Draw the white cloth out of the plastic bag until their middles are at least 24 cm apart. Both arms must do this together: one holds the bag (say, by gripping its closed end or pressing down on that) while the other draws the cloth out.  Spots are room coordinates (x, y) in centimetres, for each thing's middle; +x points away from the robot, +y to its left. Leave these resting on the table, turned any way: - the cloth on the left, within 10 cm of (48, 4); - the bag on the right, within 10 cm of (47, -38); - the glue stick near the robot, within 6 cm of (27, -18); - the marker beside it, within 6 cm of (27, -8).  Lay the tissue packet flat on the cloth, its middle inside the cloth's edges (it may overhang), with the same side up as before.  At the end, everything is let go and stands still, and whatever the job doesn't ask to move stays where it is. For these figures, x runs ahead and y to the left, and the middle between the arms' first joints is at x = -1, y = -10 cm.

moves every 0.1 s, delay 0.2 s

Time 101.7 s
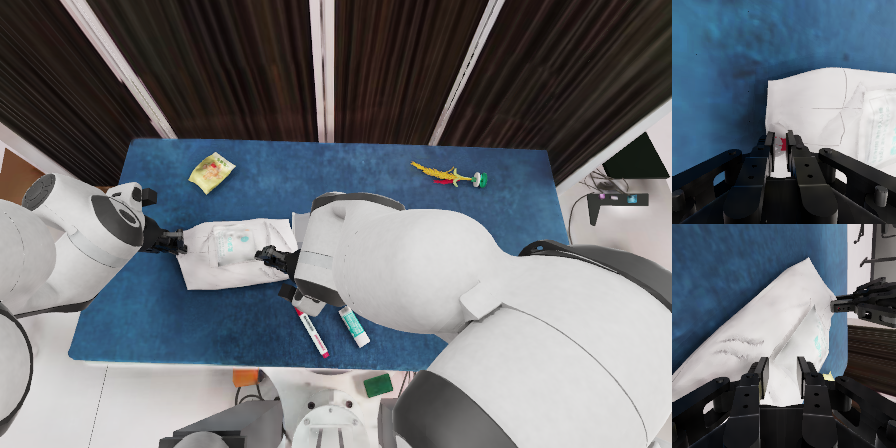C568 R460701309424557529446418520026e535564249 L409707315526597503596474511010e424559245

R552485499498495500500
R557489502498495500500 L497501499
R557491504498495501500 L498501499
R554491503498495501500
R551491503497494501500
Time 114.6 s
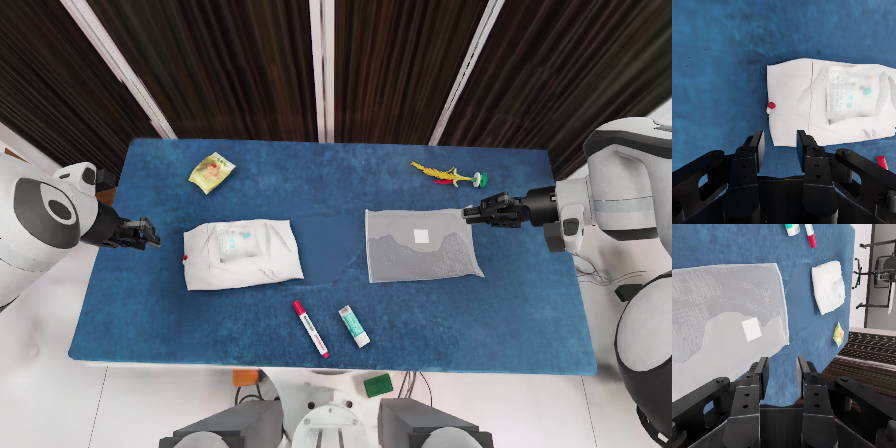C568 R571678325419557509443418507026e574560246 L404680310526597503596474512030e427549221

hold
hold
hold
hold
hold
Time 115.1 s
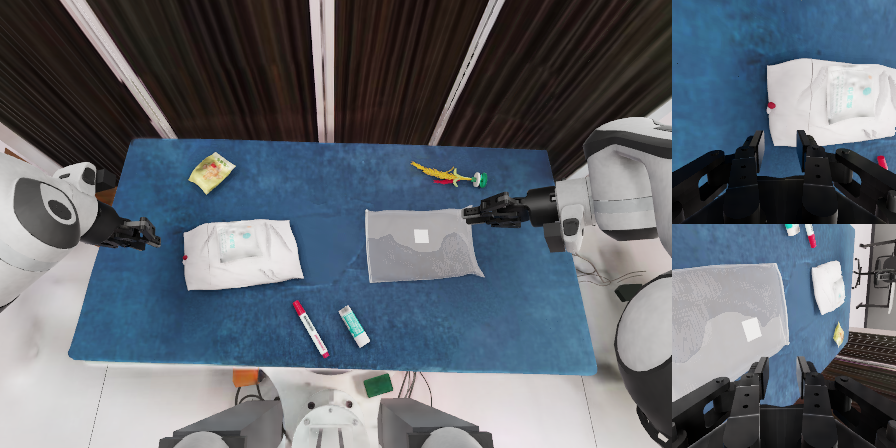C568 R571678325419557509443418507026e574560246 L404680310526597503596474512030e427549221

hold
hold
hold
hold
hold
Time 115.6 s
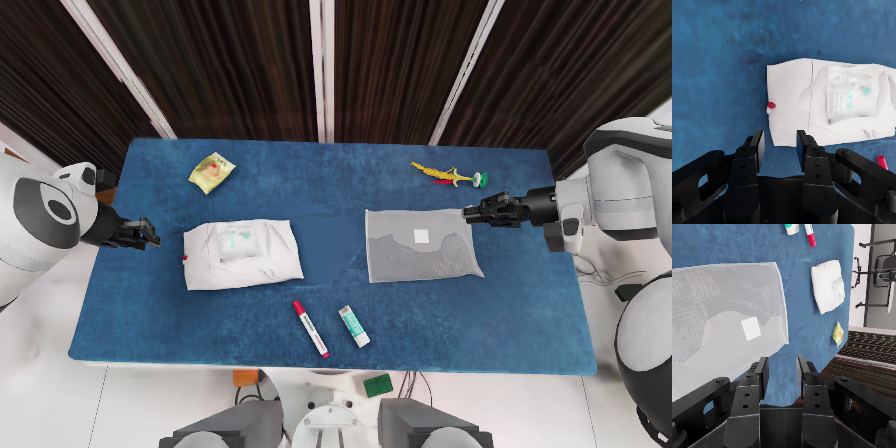C568 R571678326419557509443418507026e574560246 L404680310526597503596474512030e427549221

done
